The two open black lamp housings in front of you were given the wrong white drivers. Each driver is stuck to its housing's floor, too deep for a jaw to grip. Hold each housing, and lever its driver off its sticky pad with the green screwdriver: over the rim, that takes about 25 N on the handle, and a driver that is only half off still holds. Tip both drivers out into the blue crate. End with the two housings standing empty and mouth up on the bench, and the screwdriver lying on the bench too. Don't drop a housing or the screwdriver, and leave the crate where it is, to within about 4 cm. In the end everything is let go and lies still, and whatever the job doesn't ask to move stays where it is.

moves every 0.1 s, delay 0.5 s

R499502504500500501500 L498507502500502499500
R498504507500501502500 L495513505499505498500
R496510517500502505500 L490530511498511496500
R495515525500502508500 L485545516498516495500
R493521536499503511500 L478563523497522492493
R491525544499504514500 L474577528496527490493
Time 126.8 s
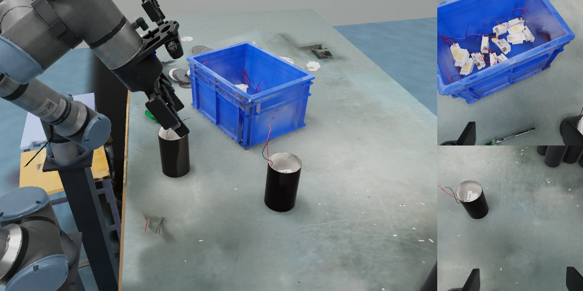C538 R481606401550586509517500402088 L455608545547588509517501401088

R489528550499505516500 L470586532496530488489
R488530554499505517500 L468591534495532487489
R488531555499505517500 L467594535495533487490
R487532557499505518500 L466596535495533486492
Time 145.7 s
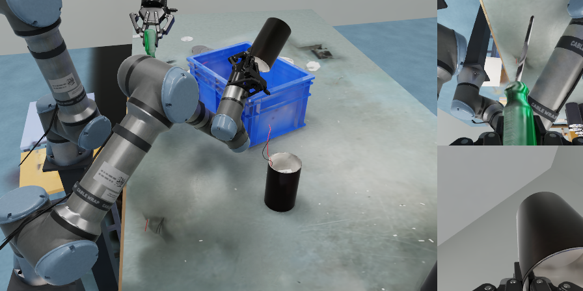C538 R524626543530456585572569511007 L445614521497567426600504499033

hold
R499495500495501503493
R499491499490501507493
R498481496479501515493
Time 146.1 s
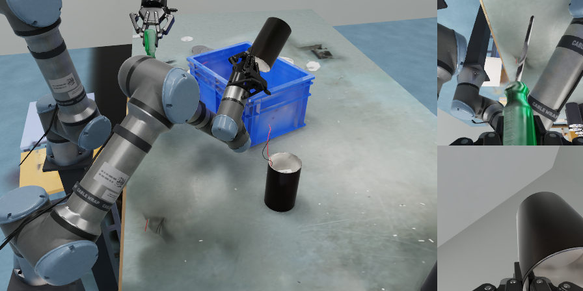C538 R525625543530456585572569511007 L445614521497567426600504499033

R498473494470501523493
R495470488462501528493
R493470482458501532493
R486477465456501533493
R479483449456501534493
R473491432457502534493
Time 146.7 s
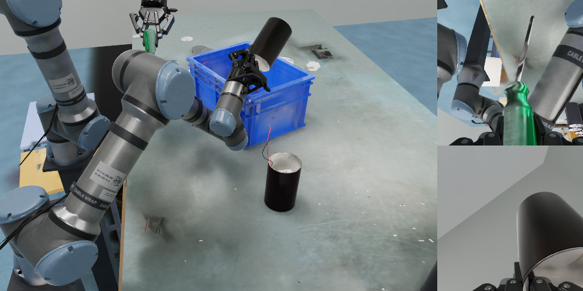C538 R525622543533468589566575502007 L445614521497567426600504499033

R467497418457502534493
R464501409458502534493
R462503404458503534493
R460504400458503534493
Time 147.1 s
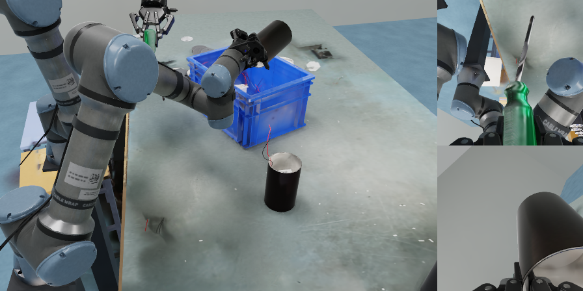C538 R524615539537510592544586473007 L445614521497567426600504499033

R459504398458503534493
R458512395459503534493
R458519393460503534493
R457531392463504532493
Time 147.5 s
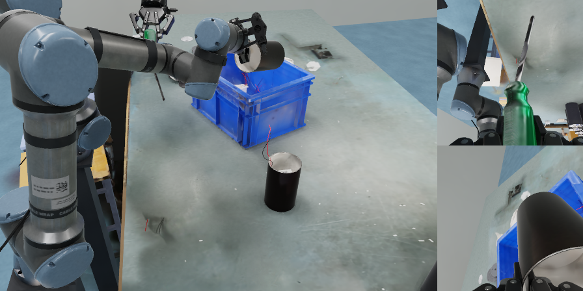C538 R517614520530550581520580443007 L445614521497567426600504499033

R458540393467504529493
R459548396472504526493
R461553398475504523493
R465562407478504521493
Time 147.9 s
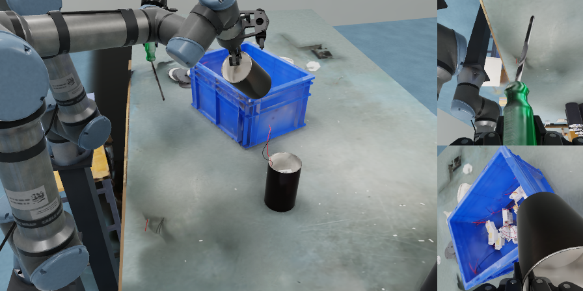C538 R510616501517577561502562422007 L445614521497567426600504499033

R467570415479505520493
R474582432481505518493
R479593446483505516493
R484598461486505513493
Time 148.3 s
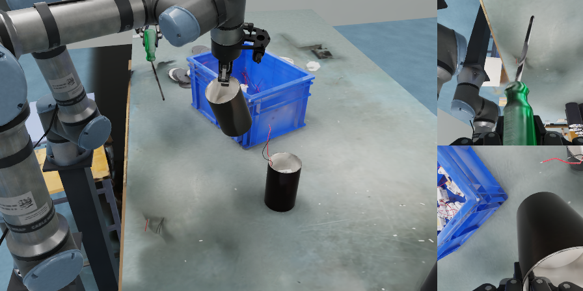C538 R499627472495594534485533407007 L445614521497567426600504499033

R488599471489505510493
R492589479491505506493
R494579485493504503493
R496562489495503501493
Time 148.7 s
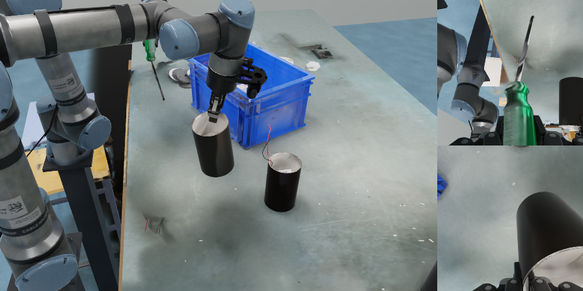C538 R492644453480596518478513403007 L445614521497567426600504499033

R497549493497502500493
R498534496
R499523498
R500514499
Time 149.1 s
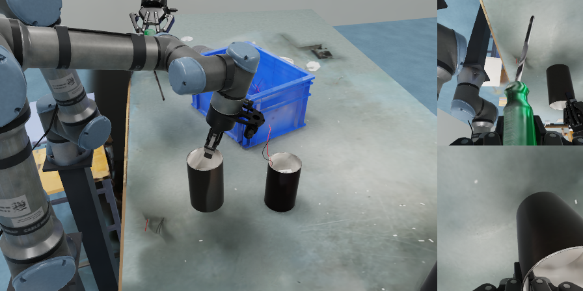C538 R489667446473596510473503404007 L445614521497567426600504499033

R500508500
R500505500
R500503500
R500502500
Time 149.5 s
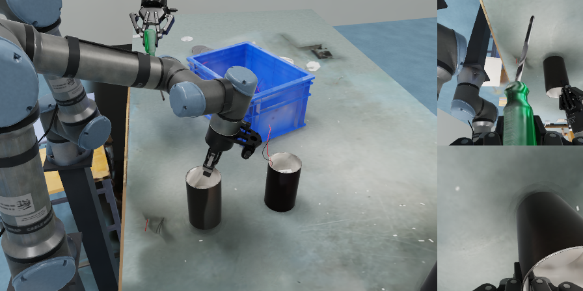C538 R489678444473596508471500404007 L445614521497567426600504499033

hold
hold
hold
R500500500500500500535
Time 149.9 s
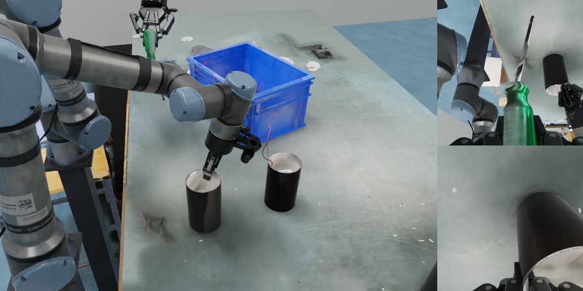C538 R489680444474596508471500404007 L445614521497567426600504499033

R500500500500500500535
R500501500500500500535
R500501500500500500535
R500493500500500500525
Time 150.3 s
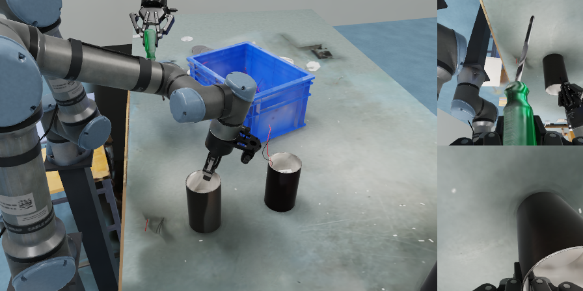C538 R489680444474596508471500404007 L445614521497567426600504499033

R500486500500500500511
R502470500
R505455501
R518453506500496500500
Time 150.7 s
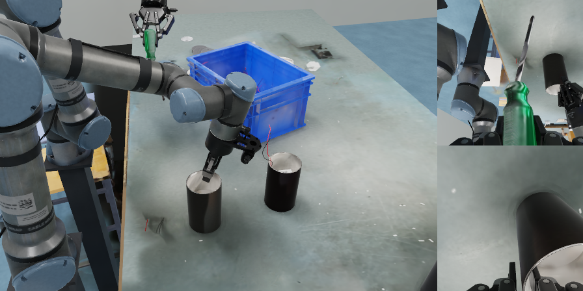C538 R489680444474596508471500404032 L445614521497567426600504499033

R530455511500493500500
R549466519500489501500
R564478525500485501500
R576486530500483501500
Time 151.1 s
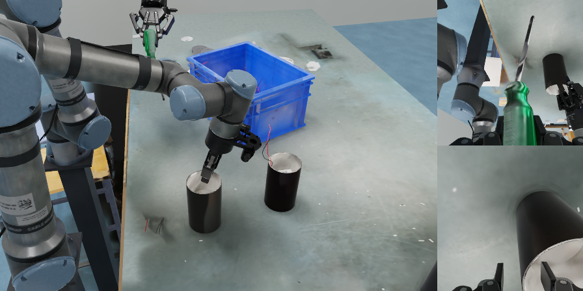C538 R489678444473596508471500404042 L445614521497567426600504499033

R582491532500481502500
R586494534500480502500
R587496534500480502500
R586497534500480502500
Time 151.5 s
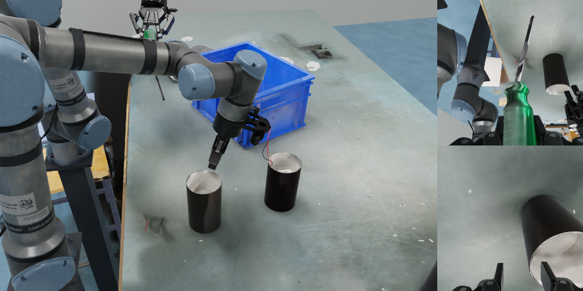C538 R497666447473596506478500403042 L445614521497567426600504499033

R585497533500481502500
R572498528500484501500
R559498523500487501500
R540499515500491501500
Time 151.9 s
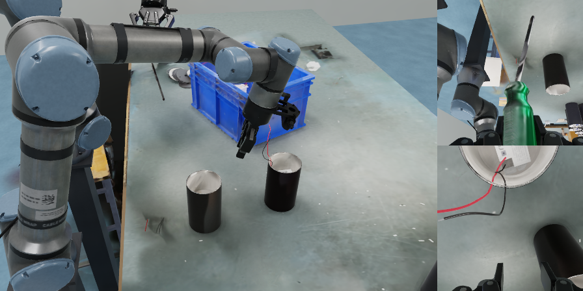C538 R517664456471596502493500400042 L445614521497567426600504499033

R524499508500494501500
R513499504500497500500
R506499501
R503499500
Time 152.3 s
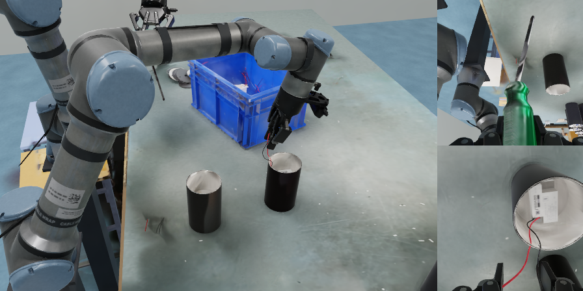C538 R534664463470595497507500400042 L445614521497567426600504499033

hold
hold
hold
hold
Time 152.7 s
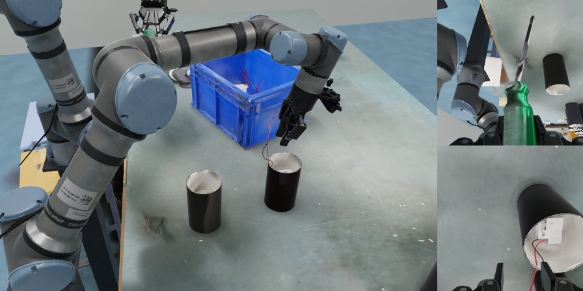C538 R542664466469595496513500401042 L445614521497567426600504499033

hold
R498505498500499501500
R497509497
R495519495500497500495
